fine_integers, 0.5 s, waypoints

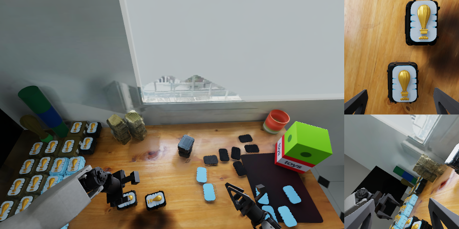R 385 -170 172, 66 69 29, 51 -13 -85, 65. L 384 259 147, 11 -31 -95, -96 -27 -2, 78. Base. Camera 161 59 901, 65 0 -76, 0 -100 -1
38469,-16975,17207,-13362,1919,-10654,6451,38417,25873,14656,23326,-17742,4068,7841,0,0,0

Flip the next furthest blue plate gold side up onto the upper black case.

38451,-16957,17187,-13370,1926,-10647,6621,38286,25829,14593,23308,-17669,4010,7986,-1,-3,-1
